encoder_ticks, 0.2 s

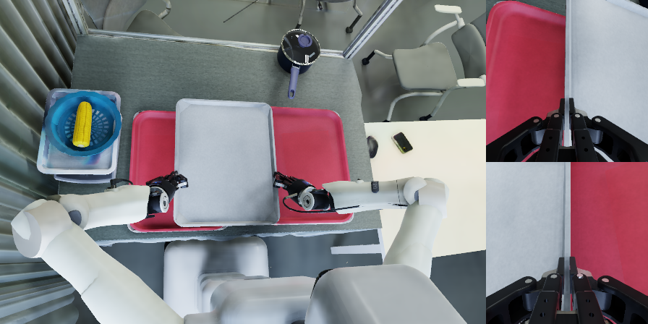R joints -84 -35 129 -112 -62 30 -31, 399 -132 140, 58 27 -77, -1 -94 -34, 8. L joints -87 46 -135 -111 53 20 23, 403 213 139, 58 -28 -77, 0 -94 34, 8. Camera 151 201 1140, 28 -20 -94, -5 -98 19
1089,1652,3520,772,1345,2387,1692,8,1059,2575,507,787,2653,2277,2306,8

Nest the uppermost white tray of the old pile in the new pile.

1071,1591,3559,770,1399,2349,1733,0,1077,2518,544,773,2706,2318,2353,0
